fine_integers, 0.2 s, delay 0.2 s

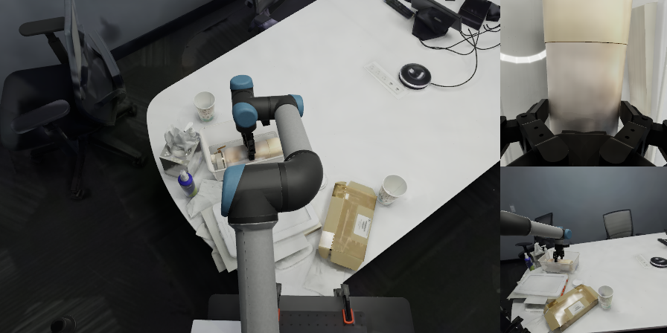R 732 163 76, -37 -9 -92, -90 -21 38, 83. Camera 31 171 1310, 46 -1 -89, -1 -100 0
73202,16318,7599,22025,-17497,-3467,8341

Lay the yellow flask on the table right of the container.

74405,16622,11360,22216,-17608,-3325,4350
